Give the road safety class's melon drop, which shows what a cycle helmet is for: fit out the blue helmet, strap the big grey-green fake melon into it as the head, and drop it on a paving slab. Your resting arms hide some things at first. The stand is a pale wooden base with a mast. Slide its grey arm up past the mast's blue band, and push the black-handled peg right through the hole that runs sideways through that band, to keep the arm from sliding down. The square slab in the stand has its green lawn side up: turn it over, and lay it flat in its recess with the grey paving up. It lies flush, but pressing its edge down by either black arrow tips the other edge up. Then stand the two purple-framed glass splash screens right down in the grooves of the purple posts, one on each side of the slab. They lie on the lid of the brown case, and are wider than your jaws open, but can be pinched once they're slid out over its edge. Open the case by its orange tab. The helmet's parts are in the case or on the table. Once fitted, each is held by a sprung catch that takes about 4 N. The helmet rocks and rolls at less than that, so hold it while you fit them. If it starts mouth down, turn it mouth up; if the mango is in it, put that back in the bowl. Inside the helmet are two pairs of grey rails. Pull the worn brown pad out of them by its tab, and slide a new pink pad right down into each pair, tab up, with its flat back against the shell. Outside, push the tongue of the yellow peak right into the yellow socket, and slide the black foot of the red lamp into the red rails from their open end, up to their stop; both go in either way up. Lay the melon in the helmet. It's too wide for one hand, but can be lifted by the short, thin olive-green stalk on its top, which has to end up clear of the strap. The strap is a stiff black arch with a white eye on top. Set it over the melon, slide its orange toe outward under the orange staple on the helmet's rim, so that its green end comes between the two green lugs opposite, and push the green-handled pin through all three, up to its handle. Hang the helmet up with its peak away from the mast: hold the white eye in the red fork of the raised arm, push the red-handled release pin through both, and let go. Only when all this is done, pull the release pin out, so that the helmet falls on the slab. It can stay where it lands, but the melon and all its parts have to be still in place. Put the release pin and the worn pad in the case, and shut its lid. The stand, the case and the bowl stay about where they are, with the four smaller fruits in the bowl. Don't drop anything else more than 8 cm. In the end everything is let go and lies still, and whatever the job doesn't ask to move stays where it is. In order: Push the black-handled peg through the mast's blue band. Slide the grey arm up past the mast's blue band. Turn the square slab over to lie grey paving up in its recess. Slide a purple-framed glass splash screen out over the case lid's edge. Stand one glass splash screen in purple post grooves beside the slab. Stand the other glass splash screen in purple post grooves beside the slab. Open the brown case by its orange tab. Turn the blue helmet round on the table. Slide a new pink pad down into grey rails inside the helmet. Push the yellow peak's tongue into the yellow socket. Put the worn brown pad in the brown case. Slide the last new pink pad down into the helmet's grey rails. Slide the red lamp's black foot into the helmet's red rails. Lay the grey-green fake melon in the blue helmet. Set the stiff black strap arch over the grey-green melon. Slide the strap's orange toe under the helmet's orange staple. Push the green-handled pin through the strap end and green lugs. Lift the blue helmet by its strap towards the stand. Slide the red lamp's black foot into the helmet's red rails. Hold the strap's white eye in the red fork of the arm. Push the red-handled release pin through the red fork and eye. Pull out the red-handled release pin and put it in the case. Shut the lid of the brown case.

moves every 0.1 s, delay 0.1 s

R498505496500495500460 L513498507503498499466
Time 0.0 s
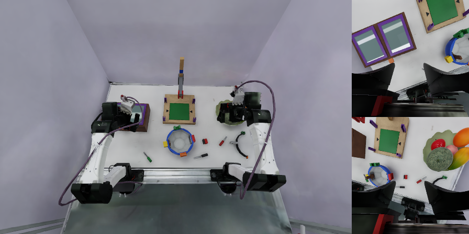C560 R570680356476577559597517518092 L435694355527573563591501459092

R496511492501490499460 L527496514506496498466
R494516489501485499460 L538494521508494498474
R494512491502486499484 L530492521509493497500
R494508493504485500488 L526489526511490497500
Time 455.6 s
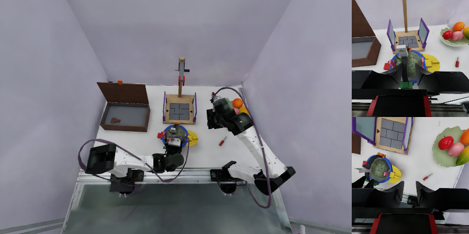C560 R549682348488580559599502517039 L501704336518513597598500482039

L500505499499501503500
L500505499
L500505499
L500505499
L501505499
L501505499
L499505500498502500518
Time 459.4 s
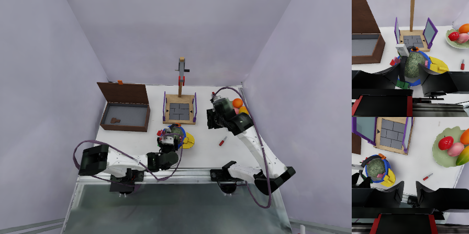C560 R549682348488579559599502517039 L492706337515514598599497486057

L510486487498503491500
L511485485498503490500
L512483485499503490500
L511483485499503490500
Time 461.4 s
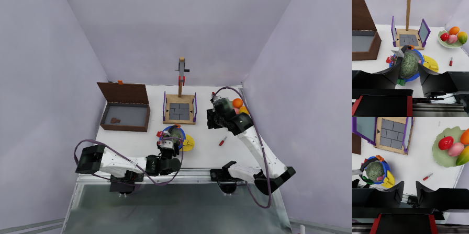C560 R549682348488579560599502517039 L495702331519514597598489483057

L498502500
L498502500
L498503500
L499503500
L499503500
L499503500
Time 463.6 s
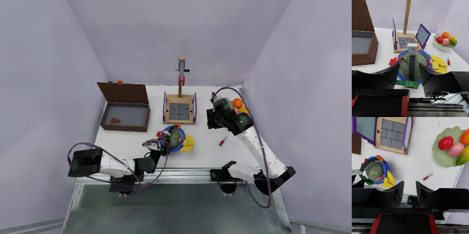C560 R549682348488579560599502517039 L484709335532502595593479469063

L512496504501506495500
L512498505501505495500
L511500506501505496500
L511498503501505496500
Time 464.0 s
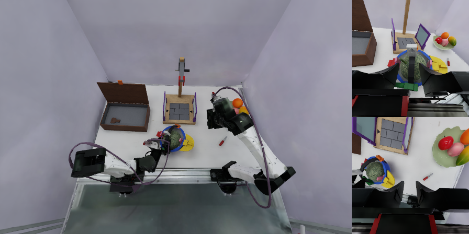C560 R549682348488579560599502517039 L485709336533501594592478468063

L510496501501505496500
L509494500501505496500
L508495500501505497500
L508496500501505497500
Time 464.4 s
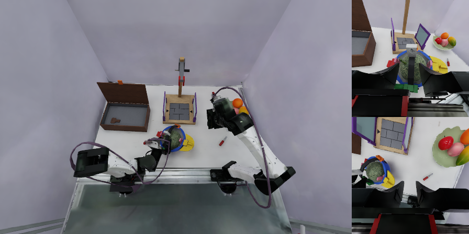C560 R549682348488579560599502517039 L486710337533501594592477468063

L508496500500505497500
L507497499500504498500
L505498499500503499500
L503498499
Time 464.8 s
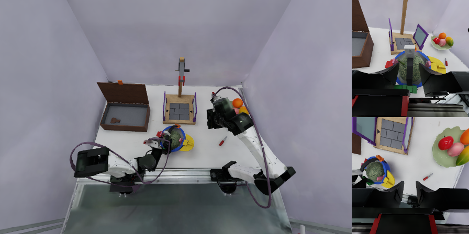C560 R549682348488579560599502517039 L487709337536500593591476465063

L502498500
hold
hold
hold
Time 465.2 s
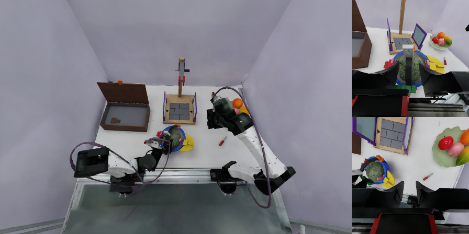C560 R549682348488579560599502517039 L488709336538500593590476463063

L499499501500499499460
L500499500500499499460
L500499500500499499460
L500499500500499499475
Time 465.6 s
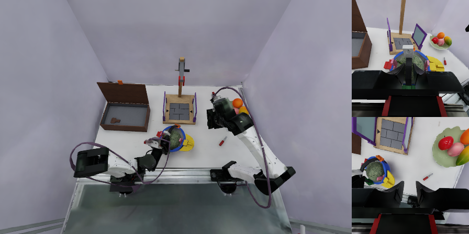C560 R549682348488579560599502517039 L488709336538500593590476463023

L500499500500499499479
L500499500500499499482
L500499500500500499482
L500499500500500500483
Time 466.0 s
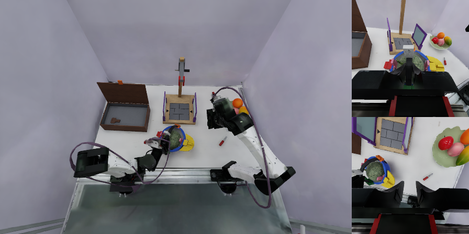C560 R549682348488579560599502517039 L488709336538500593590476464018

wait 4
R507513497500507500500
R514526494500514500500
R515528494500515499500
R518535493500518499500
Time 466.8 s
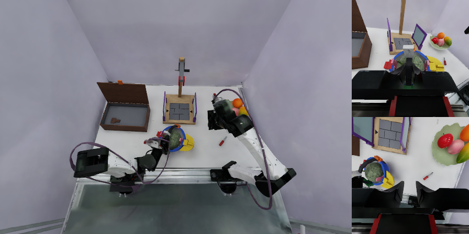C560 R551685347491580560599503511039 L488709336538500593590476464018

R518536497501521499500
R515533497501518499500
R517534496501520499500
R518535497503522500500
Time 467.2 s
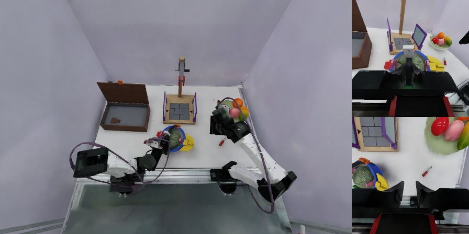C560 R556695344502580560600502494039 L488709336538500593590476464018

R516531497502519499500
R519535495502520499500
R519535496503521499500
R517532496502518499500
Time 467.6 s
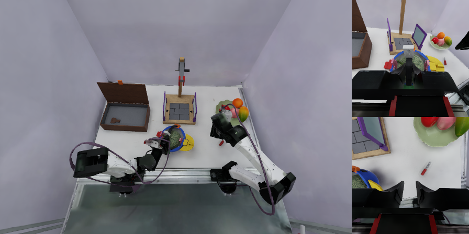C560 R561705342514579559597502475039 L488709336538500593590476464018

R520535494501520498500
R521535496502522498500
R519532496502520498500
R521534493501520498500
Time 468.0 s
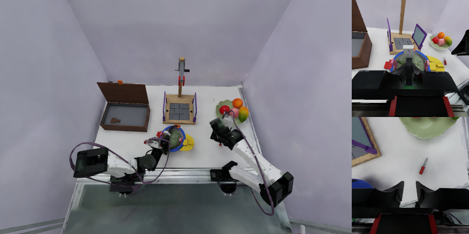C560 R565713341522579556592502461039 L488709336538500593590476464018

R520530495502520498500
R522532494502520497500
R519525495501515497500
R517522496501514497500
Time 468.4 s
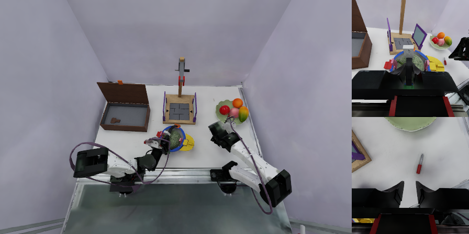C560 R569721339531579553585503447039 L488709336538500593590476464018

R516519496501512497500
R516520495500512496500
R517520493499510496500
R516518494499509496500
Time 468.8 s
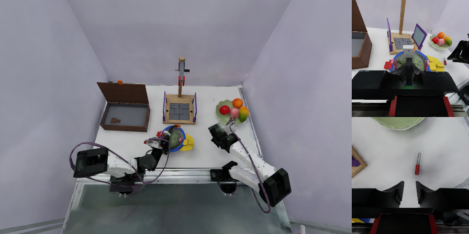C560 R571725339535578551579505439039 L488709336538500593590476464018

R515517493498509496500
R514516493498508495500
R514516493498508495500
R515515492498507495500
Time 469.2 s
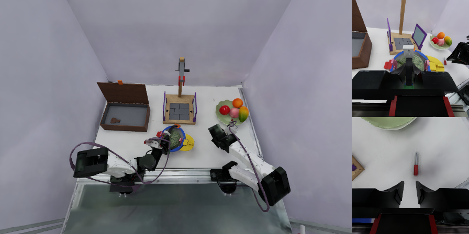C560 R572728339537578549575505434039 L488709336538500593590476464018

R514512493498506495500
R512509494498504495500
R511508494498503495500
R511508493498503495500
